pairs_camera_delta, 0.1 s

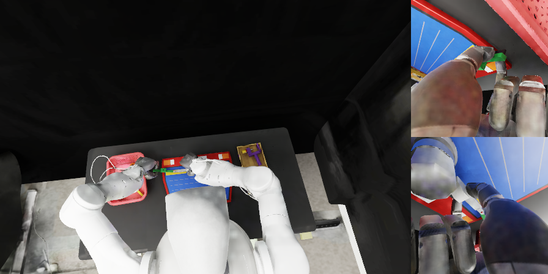R -99 178 1305, -4 43 90, 41 83 -38, 16, tips -47 -82 194, -43 -105 193, -26 -77 96, -8 -80 90, 10 -87 79. L -266 183 1296, 19 42 89, -7 -89 44, 8, tips -42 87 189, -42 103 190, -25 79 99, -6 81 93, 14 87 83. Camera 1295, -1 -43 -90

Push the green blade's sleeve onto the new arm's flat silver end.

R: position x=-2 y=-1 z=-2 rotation rx=+0.2 ry=-0.8 rz=+0.1 grip=-16 thumb thumb_x=+0 thumb_y=+0 thumb_z=+0 index index_x=+0 index_y=+0 index_z=+0 | L: position x=-6 y=+1 z=+0 rotation rx=+0.0 ry=-0.6 rz=-0.1 grip=-8 thumb thumb_x=+0 thumb_y=+0 thumb_z=+0 index index_x=+0 index_y=+0 index_z=+0
